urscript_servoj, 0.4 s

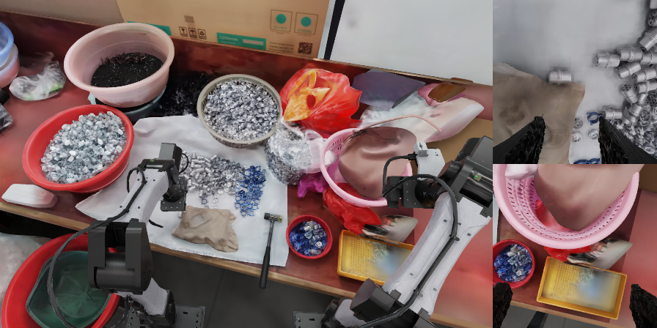R joints -36 85 109 -92 -15 -34, 261 -357 323, 45 0 -89, 2 -100 1, 94. L joints 0 95 68 -55 0 -94, 323 230 90, 14 0 -99, 99 6 14, 44. Camera -83 5 947, 55 2 -84, 5 -100 0
servoj([-0.6200, 1.4781, 1.9052, -1.6003, -0.2600, -0.5866]) # right
rq_move(0) # right
servoj([-0.0006, 1.6556, 1.1902, -0.9599, 0.0012, -1.6440]) # left
rq_move(134) # left

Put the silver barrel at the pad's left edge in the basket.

servoj([0.0268, 1.7322, 1.1625, -0.8831, -0.0029, -1.5532]) # left
rq_move(132) # left
